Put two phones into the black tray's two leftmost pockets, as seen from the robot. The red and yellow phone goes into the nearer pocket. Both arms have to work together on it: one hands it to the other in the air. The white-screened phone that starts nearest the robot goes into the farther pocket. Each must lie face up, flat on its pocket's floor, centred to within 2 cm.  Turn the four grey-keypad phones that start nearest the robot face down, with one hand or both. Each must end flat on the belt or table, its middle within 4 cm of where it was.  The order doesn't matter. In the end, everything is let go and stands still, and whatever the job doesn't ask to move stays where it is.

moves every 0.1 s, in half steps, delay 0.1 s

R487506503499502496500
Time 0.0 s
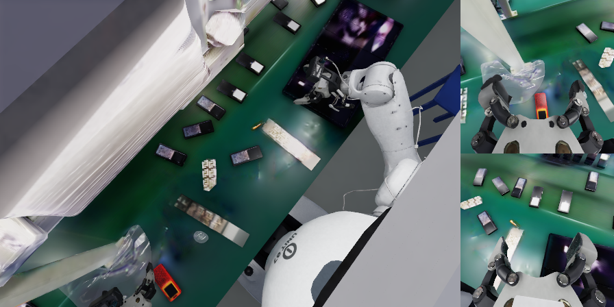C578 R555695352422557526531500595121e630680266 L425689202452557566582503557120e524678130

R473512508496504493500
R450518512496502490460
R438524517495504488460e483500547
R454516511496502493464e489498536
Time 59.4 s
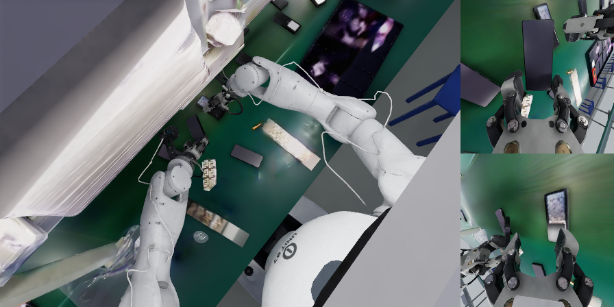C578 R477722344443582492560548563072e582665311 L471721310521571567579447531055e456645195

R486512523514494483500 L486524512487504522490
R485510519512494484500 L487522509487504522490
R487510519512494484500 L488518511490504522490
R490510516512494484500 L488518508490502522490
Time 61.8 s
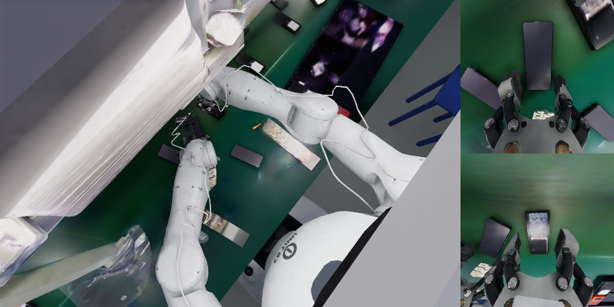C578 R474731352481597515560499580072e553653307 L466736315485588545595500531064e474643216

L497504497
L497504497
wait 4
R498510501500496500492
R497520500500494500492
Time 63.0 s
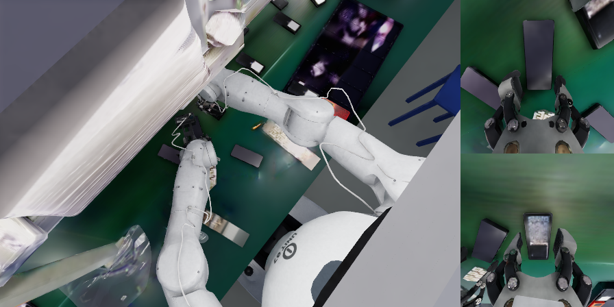C578 R474736352481597514558499581065e550653305 L466736315485588545595500532064e474644216

R498508501500500500472
R500502500500500500472
R499498498500500500481
R500500500500500500483
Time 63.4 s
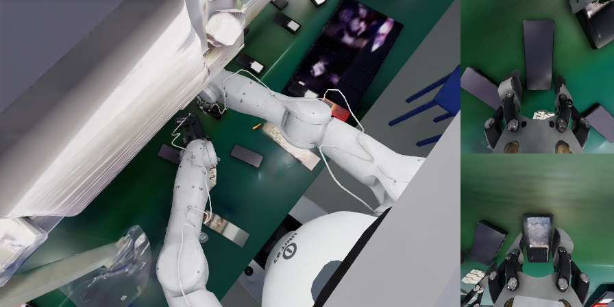C578 R473737352481597514558499581054e549652304 L466736315485588545595500532064e473643216

R500486500500500500483 L500484500
R500470500500500500483 L500468500
R502452499494500511490 L503446500508498493500
R505444493487502519490 L510438499514494485500
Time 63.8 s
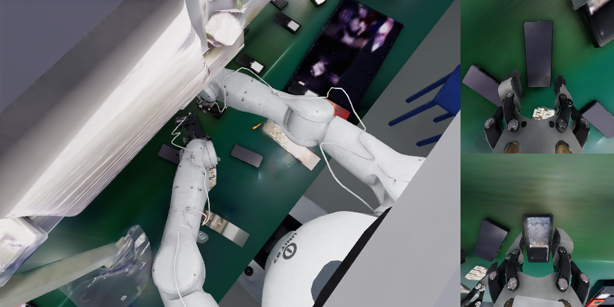C578 R473731351479597513558502581054e554653307 L467731314486588546595498532064e469642213

R515442490481504524490 L519436491520492477516
R515442481475504530490 L531436486524492473516e442512428
R523444477474506531490 L535440480525490470511e450524422
R527446476475508532490 L543446479525490470500
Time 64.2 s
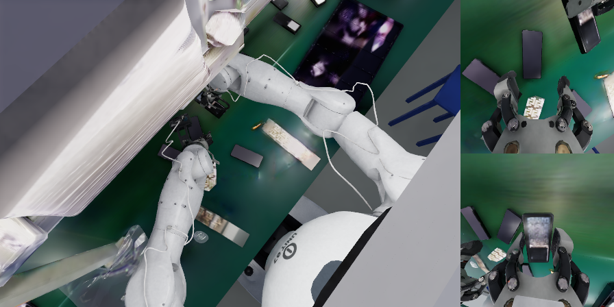C578 R475721349463593500558523578054e568656313 L470721312495582557592481535078e460641203

R527452473477506531490 L545450479523490472500
R527456476477506528490 L545454479523490472500
R526460475478506527490 L541460480522492473500
R524464476478506527490 L537464481520492474500
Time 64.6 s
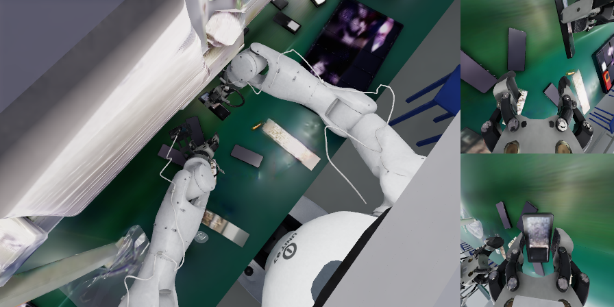C578 R480710342442580486553551568054e585662314 L479710308507570571582455536079e455647189

R523470477478504527490 L535466485520492474500
R523472480480506526490 L533468487520492474500
R523474480480506526490 L530472489520492474500
R521474479478504527490 L529474491520492474500e519544454
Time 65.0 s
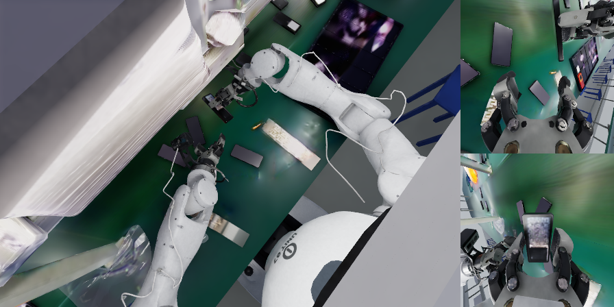C578 R484703338427565477544570557054e596666311 L486704305514557581571437532079e455654179

R520478480478506527490 L527476492520490474500e524546458
R518480481478508527490 L525478492520490474500
R515484481477506528490 L524480495522490473500
R515484481477506528490 L520482498522490473500
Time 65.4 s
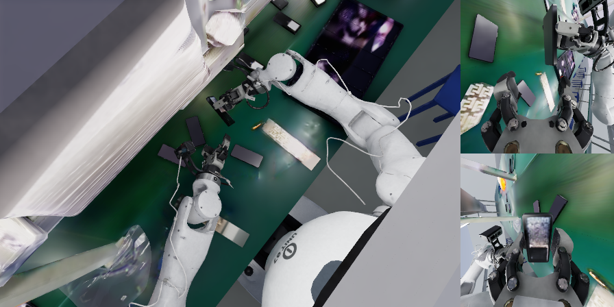C578 R487698333415544471530585543054e603670306 L491699304517541589556421525079e459662172

R512488484474506528490 L518486500522490470500
R512488484473506529490 L515488502522490470500
R509492486473508529490 L511494504522490470500
R509494486474508531490e496536453 L509494508522488470500
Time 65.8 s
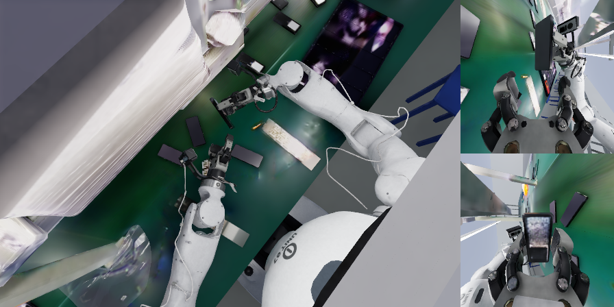C578 R488695330408523468514595528054e605675300 L495696305518524595540410515079e465668169

R506496489474508531490e486536454 L505496509522488470500e549540495
R506496492473506529490 L505496512523490472500e552540499
R505498493477506525490 L501500513519490476500
R503500495480506523490 L499502514516490478500
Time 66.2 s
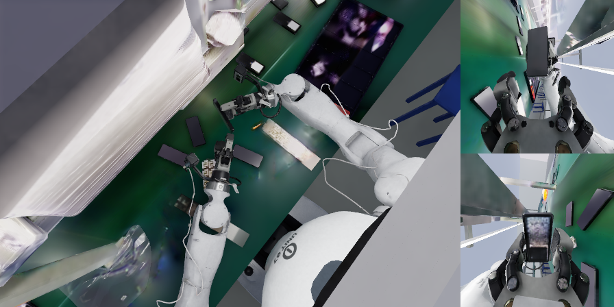C578 R489693328404494471491599509054e603681291 L497695307514503599519402500079e473675168

R501502492488504513490 L496502514508494488500
R499502493495502504490 L496504514
R500498497 L495498510
R502496496 L496496511
